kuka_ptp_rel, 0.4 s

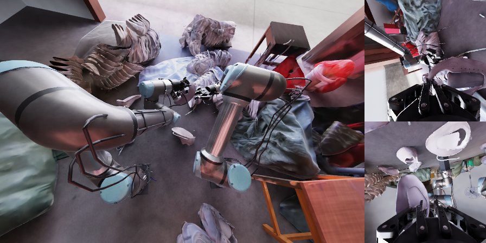R joints 68 -36 76 -33 -46 -171, 528 -142 286, -39 91 10, -88 -41 24, 35. L joints 53 -65 122 -208 -109 -64, 554 -95 384, 45 -76 -47, -1 52 -85, 7. Camera 84 2 953, 35 -6 -93, -7 -100 3

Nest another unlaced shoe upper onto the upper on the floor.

R: PTP_REL {A1 -0.22, A2 0.13, A3 -0.35, A4 0.08, A5 -0.22, A6 -0.01}
R: GRIP(29.9)
L: PTP_REL {A1 0.24, A2 -0.19, A3 0.38, A4 -0.14, A5 -0.21, A6 0.13}
L: GRIP(0.3)
